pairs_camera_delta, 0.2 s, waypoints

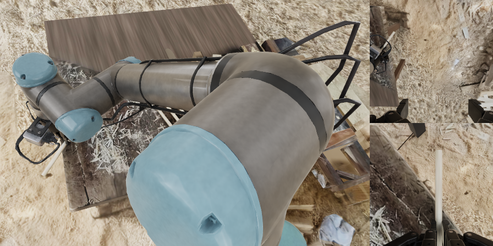R -348 48 764, -19 49 85, -93 -37 1, 11. L -491 -13 275, -33 1 94, -91 24 -32, 87. Camera 763, 19 -49 -85

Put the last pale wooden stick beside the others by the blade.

R: position x=+4 y=-13 z=-20 rotation rx=+0.0 ry=-0.1 rz=+0.1 grip=-11 | L: grip=+1
